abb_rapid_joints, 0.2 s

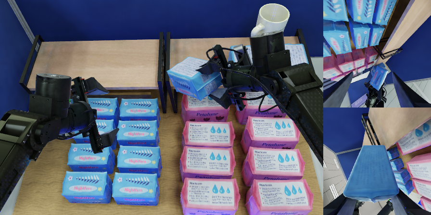R joints 18 110 109 -39 -37 71, 466 -45 274, 38 76 -54, -38 -40 -83, 58. L joints -11 82 80 -42 17 -117, 389 173 252, 58 -43 -69, 82 29 50, 88. Camera 5 -5 859, 54 8 -83, 5 -100 -6
T_ROB_R: MoveAbsJ [18.2,110.0,109.0,-38.7,-36.7,71.1], vmax, fine, tool0;
T_ROB_R: g_MoveTo 57.7;
T_ROB_L: MoveAbsJ [-11.4,81.6,80.2,-42.0,16.9,-117.3], vmax, fine, tool0;
T_ROB_L: g_MoveTo 88.1;

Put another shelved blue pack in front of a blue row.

T_ROB_R: MoveAbsJ [23.1,119.8,118.6,-43.3,-46.8,87.6], vmax, fine, tool0;
T_ROB_R: g_MoveTo 16.8;
T_ROB_L: g_MoveTo 88.6;
